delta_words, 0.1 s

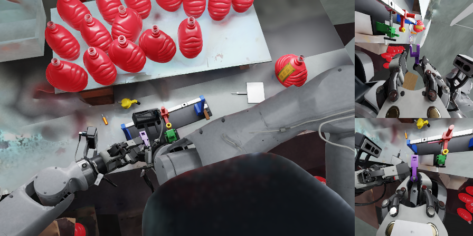R -81 798 175, -39 85 37, 91 28 32, 17. L -116 808 187, 77 35 53, 18 -92 35, 36. Camera 1042, 0 95 32, 100 0 0

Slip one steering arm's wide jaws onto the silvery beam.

R near 1 tipaway 0 close 17 L left 26 up 13 near 18 tipaway 0 open 1
